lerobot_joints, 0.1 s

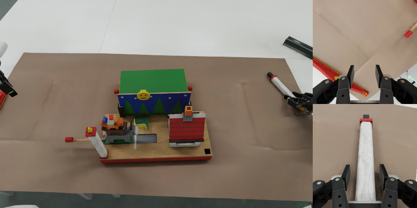R joints -20 30 -15 -115 101 128 -135, 641 -667 19, 79 34 -51, 39 -92 0, 51. L joints 10 -20 2 -126 0 106 61, 434 532 263, 0 0 -100, -72 -70 0, 44. Camera -2 -10 827, 57 2 -82, 4 -100 0
{"right_j1.pos": -20.4, "right_j2.pos": 29.5, "right_j3.pos": -15.5, "right_j4.pos": -114.6, "right_j5.pos": 100.5, "right_j6.pos": 128.1, "right_j7.pos": -134.9, "right_grip.pos": 58, "left_j1.pos": 9.5, "left_j2.pos": -20.5, "left_j3.pos": 2.1, "left_j4.pos": -125.8, "left_j5.pos": 0.2, "left_j6.pos": 106.2, "left_j7.pos": 61.1, "left_grip.pos": 50}

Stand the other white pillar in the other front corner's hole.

{"right_j1.pos": -20.3, "right_j2.pos": 29.1, "right_j3.pos": -15.8, "right_j4.pos": -115.0, "right_j5.pos": 100.6, "right_j6.pos": 127.9, "right_j7.pos": -134.8, "right_grip.pos": 58, "left_j1.pos": 9.5, "left_j2.pos": -20.5, "left_j3.pos": 2.1, "left_j4.pos": -125.8, "left_j5.pos": 0.2, "left_j6.pos": 106.3, "left_j7.pos": 61.1, "left_grip.pos": 50}
